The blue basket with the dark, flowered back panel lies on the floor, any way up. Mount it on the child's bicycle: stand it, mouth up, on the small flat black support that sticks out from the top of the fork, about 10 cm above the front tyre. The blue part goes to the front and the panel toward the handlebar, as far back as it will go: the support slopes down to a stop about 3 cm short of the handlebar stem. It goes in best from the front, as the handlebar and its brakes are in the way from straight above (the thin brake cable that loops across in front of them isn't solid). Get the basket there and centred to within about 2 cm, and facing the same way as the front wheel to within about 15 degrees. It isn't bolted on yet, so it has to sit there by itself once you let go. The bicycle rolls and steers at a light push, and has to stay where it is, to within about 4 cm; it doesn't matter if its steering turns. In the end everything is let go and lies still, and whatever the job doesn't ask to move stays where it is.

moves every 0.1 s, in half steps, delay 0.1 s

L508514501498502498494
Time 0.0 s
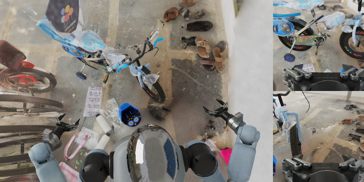C571 R620782324464557574590500544104e611742186 L399783305527561575594499467104e426742172

L514526502498502496494
L532560502495506491489
L546588502493508487492
L558608501490508485489
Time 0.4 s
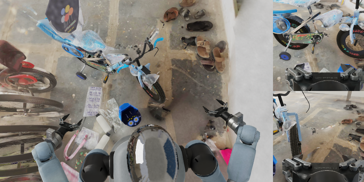C571 R620782324464557574590500544104e611742186 L404791305531561573593494464095e426743173

L560614503490508485492e487514521
L564616504490508485489e485518526
L564618500488508484492
L566618500488510484489
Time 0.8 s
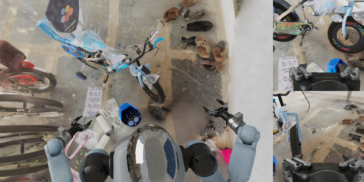C571 R620782324464557574590500544104e611742186 L416813306542562566590482460083e424747177

L566616502490510487492
L566616502487508488489
L566616500487506488492
L568614500487506488489
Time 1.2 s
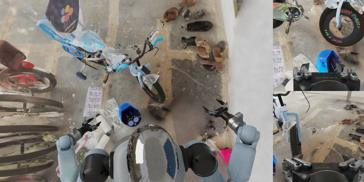C571 R620782324464557574590500544104e611742186 L429836306551563558585471456071e424754185

L569616498487508490492
L568614500487508490489
L568614500487506492492
L571614498485506492495
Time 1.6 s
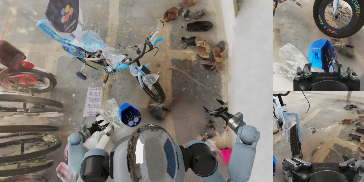C571 R620782324464557574590500544104e611742186 L443859306558564550581462455058e426763197

L573612497485506494500
L569608496484506496500
L569606496484506496500
L557586497488506499500
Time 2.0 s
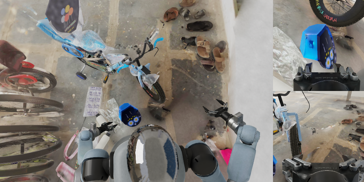C571 R620782324464557574590500544104e611742186 L457881305562567540577455456056e431770210

L547570498490504499500
L531548498492502499500
L520530498
L508514499
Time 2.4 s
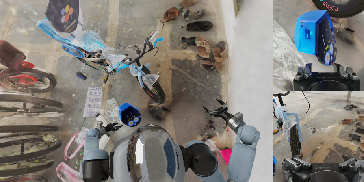C571 R620782324464557574590500544104e611742186 L465893304564569535576451457056e435774220

L504506498
hold
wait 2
L511510505
L521522509498502500500
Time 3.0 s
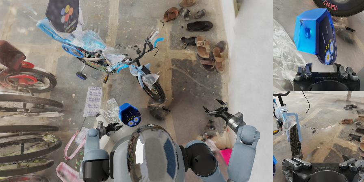C571 R620782324464557574590500544104e611742186 L466895304564569534576451457056e436775222

L539536515
L546546522500504500500
L546546520
L538544517
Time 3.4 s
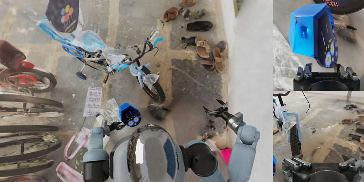C571 R620782324464557574590500544104e611742186 L474902308565569533575451455056e440777231

L523532509498498500480
L516520504498498500480
L504510500498500500460
L502504500498500500460
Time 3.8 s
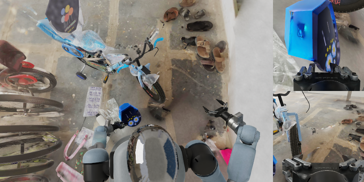C571 R620782324464557574590500544104e611742186 L478907310564569533575451456034e444778241

L500500500500500500471
L500502500500500502475
L500502500500500502475
L500502500500500502475
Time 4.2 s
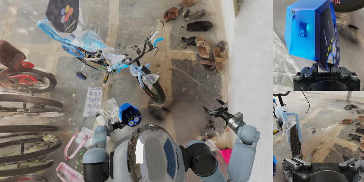C571 R620782324464557574590500544104e611742186 L479907310565569532575451456025e444778242

hold
hold
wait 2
L502498498500502500490
L506492497500504500490
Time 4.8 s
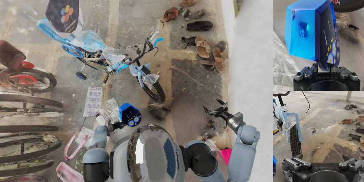C571 R620782324464557574590500544104e611742186 L479907310565569532575451455025e444778241

L513480492500510500490
L520474488500512500490
L524472487500514502478
L526472485500514502481
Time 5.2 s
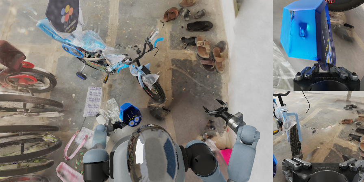C571 R620782324464557574590500544104e611741186 L481903309566569528572451451019e443778236

Re508488497 L526468485502512500483
Re509486495 L526466485502510500486
L519454494504510502489e473490456
L512442503507510505493e465486454
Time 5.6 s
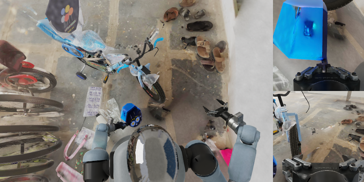C571 R621782325464557574590500544104e612740185 L487897306569569523568451446006e441777228

L500432518518518514500
L509422525526524517500
L508418533534528522500
L502420532537530525497
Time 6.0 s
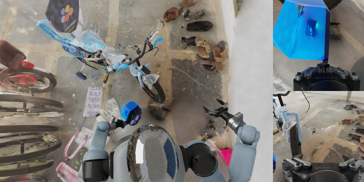C571 R620782324464557574590500544104e612740185 L486885308563574523565466432004e434774219

L505418529539532527497
Re508488497 L505416529541532527497
R489500505498494500495e524484505 L509412525543530527497
R481502510496488498495 L510410521543530525497
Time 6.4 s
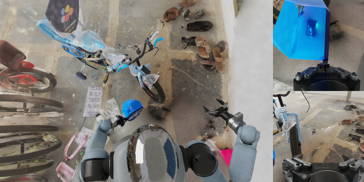C571 R620782325463557574589500545103e614739186 L484871314552579532551500414004e426769212

R457500521490474497490 L514406518543530525497
R440498531487462494492 L512404520543528525497
R426492541487452492489 L516400516544528523497
R423494541485450492493 L516400514545528524497
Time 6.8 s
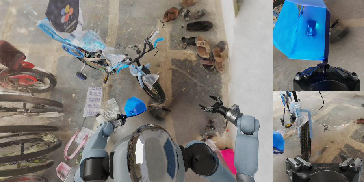C571 R610781329451563560578501563093e627733196 L484854318544577546529536411004e418762206

R421490537483452490490 L519398512545528524497
R419488535484452486493e590418636 L521398511544526521497
R420484527488452484490e576402638 L521396513546526520497e470464478
R427482521490454485493 L521398511546526520497
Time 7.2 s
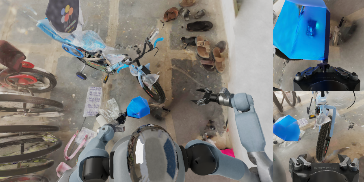C571 R595780336440572535555505584084e645722219 L485838321540569560507563423004e410756202

R436482514492460485490 L521400511546526520497
R444480509494464483493 L522398515546526518497
R449480502498470486490 L528400518546524516497
R454478496500472486493 L530402520548524518497
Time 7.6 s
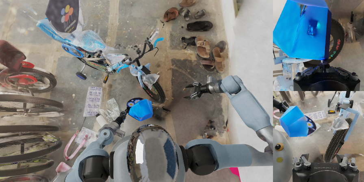C571 R579775339441580511526505597072e653695247 L489816325544551574480586453004e404748201

R455478489501474488490 L533406524548524516497
R457478487503474490492 L535406530548522516497
R458478485505476493489 L538410537550522516497
R459474487505476493493 L541414541550522516497
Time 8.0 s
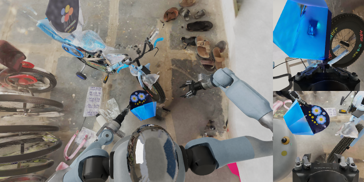C571 R570770338446584502508502600061e651677260 L495798330552529580463592490004e400747204

R460474485505478495490 L543422547548520516497
R462474483507478495493 L546422550548520516497
R462476479507478495495 L550424552550520516497
R462474481507478495500 L550428556552518518497e527544560
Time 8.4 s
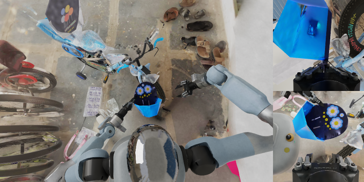C571 R563765335450587498493499600051e648670265 L505782339562508578453584529004e402752213

R462474483507478495500 L549432558550516518497e530544566
R462476481507478495500 L549434558548516518497
R462478479505476493500 L542442549540512515497
R462482479503476492500 L535452543533510512497
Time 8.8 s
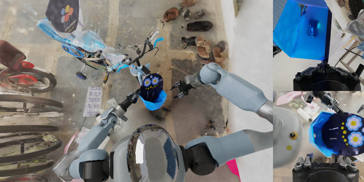C571 R555761331454589494477495597051e645664270 L515770350572492569449561560004e407760226

R468484484503480492500 L525466527521508507497
R473488487503482492500 L514476520514504504497
R481492490503488494500 L507488509508500501497
R487496492500492496500 L502490502
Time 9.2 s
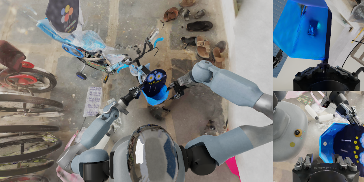C571 R549758329460591490464494593051e640657276 L520764355575487564449549570004e409762234

R495498495 L500494500
L500494500
L500494500
L500492500
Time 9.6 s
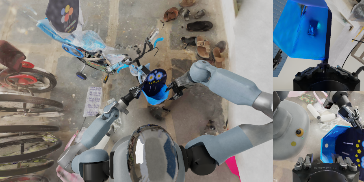C571 R548758328462592489462495592051e638656277 L520764355575486564449549571004e409762234

L500492500
L500494500
L500494500
L500494500
L500494500
L500494500
L500494500
L500496500
L500496500
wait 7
R494514499
R488530497502502498500
R481554488503504494500
R474570479501504492500
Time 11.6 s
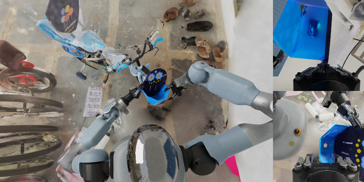C571 R547761329462592492464493593051e637656279 L520764355575485564449549571004e409762234

R472570479
R476562481
R485542488498500500485
R491528491498500500485
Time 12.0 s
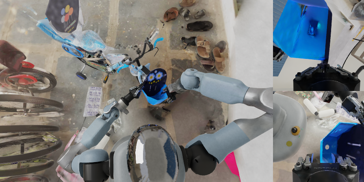C571 R542772327465593493465493593051e634657287 L520764355575485564449549571004e409762234

R495514495500500500460
R497508496500500500461
R498504496500500500472
R498502496500500500491
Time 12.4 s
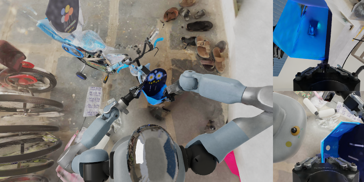C571 R541776326465593493465494593006e633658289 L520763355575485564449549571004e409762234

R498502496
R498502496
R498502496
R498502496
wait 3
L500500498500502502530
L500500498500502502530
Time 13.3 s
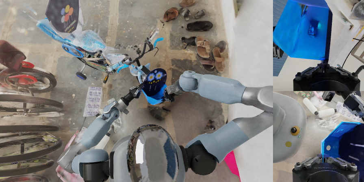C571 R541776326465593493465493593003e633658289 L520763355575485564449549571006e409762234

L491504493500500500540
R502498504 L479510487498498500529
L455516470498498502519
R502498504 L439518456500500502508
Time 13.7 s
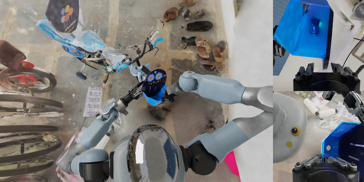C571 R541776325465593493465494593003e633658289 L518763352575485564450549571050e407760231

R502492516504496497498 L422528442
R505486529507494493498 L413532435
R505468559518486486498 L415540433
R506454583527480479498 L421546434
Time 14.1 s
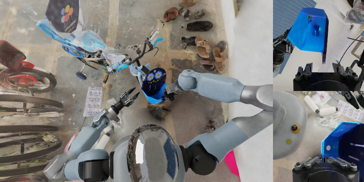C571 R542775328469595494461492592003e630655290 L503766341576484563450548572054e397750221

R500442601531478476498 L434550444
R499440605531478474498 L443550455
R491452594525480477498 L461536471
R482464578519484480498 L474528483e503492478
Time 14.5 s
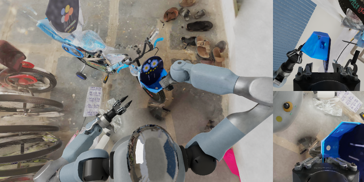C571 R542765346486598510444484582003e619646295 L491773330576484563450548572054e392741214

R484478552512490485498 L485516494e508502481
R488488535507492491498 L492514499
R496496518502496496498 L496510502
R497496508 L496510500
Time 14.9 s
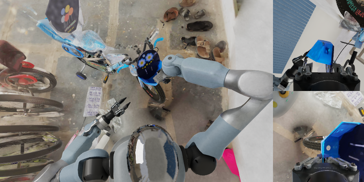C571 R539761355494599516437484576003e609641300 L489774328575484564450549571054e393741212

R500498504 L496510500
R500498504 L496510502
R500498504 L496510502
R500498504 L496510502
R500498504 L496508502
L496508502
L496506502
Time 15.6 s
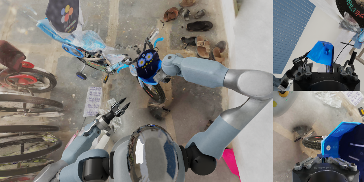C571 R539761356494599516437484576003e609641300 L489775328575485564450549571054e393741211

L496506502
L498506502
L498504500
hold
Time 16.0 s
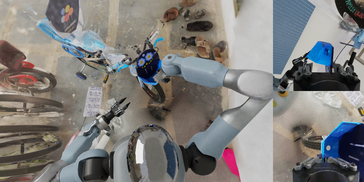C571 R539761356494599516437484576003e609641300 L489775328575485564449549571054e393741211

hold
R495502507
R488506517500502500498
R476512531500502502498
R468516545502502504498
R466520550
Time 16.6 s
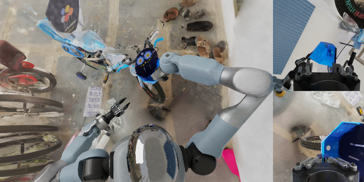C571 R537762359494599516437484576003e607642303 L489775328576485564449549571054e393741211

R464522550
R464524548
R466524546
R476524533
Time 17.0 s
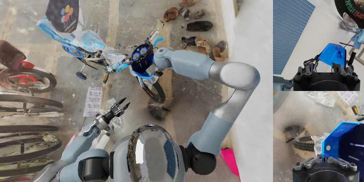C571 R530767370493598517438482576003e599647310 L489776328576485564449549571054e393741211

R483522524
R490514513
R493510507
R496506502
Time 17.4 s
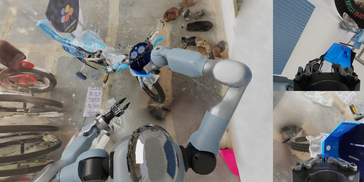C571 R527770374492598517438482576003e595650314 L489776328576485564449549571054e393741211

R498506500
R500504498
R500504498
R500504498
R500504498
R500504496
R500504496
R500504496
R500504498
R500504498
R500504496498502500528
R500504496498502500528
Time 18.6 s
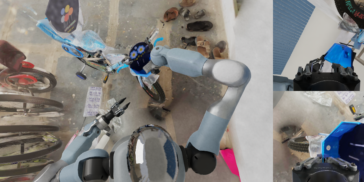C571 R526771375492598517438482577005e594650314 L489776328575485564449549571054e393741211

R500494496498500500537
R502484496500500500522
R503460494500500500517
R503444490500500500509
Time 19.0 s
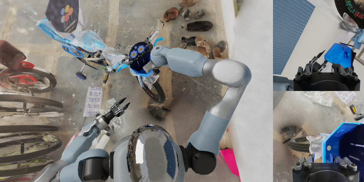C571 R527769374492598516439483577043e595649313 L489776328575485564449549571054e393741211

R503420488502500500505
R508408481
R516406472
R523414462
